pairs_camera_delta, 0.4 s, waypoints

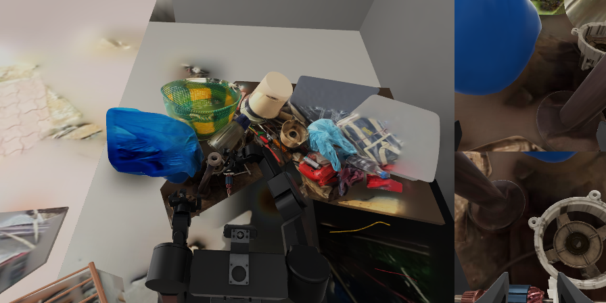R -7 84 1278, -72 46 52, -2 -76 65, 36. L -189 197 1219, 2 -58 82, 100 3 0, 99. Camera 1229, 2 -53 -85

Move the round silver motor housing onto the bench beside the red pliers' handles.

R: position x=-45 y=+18 z=+30 rotation rx=+0.0 ry=+0.4 rz=+0.1 | L: position x=-1 y=+2 z=+1
